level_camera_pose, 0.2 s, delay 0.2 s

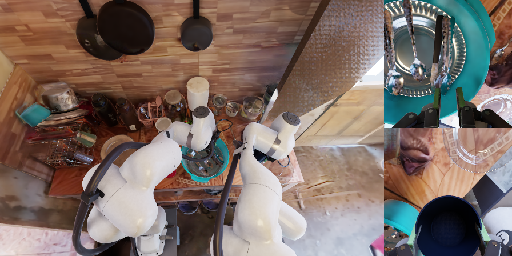R 327 971 387, -7 100 -2, 65 4 -76, 73. L 87 1001 456, 19 98 1, 70 -14 70, 25. Camera 1210, -2 87 49, 100 2 0
R582743347493600498565504424073 L522750364519598501570486570025

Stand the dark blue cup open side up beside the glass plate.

R596749351497600504578504437034 L527753364504600499577497564020
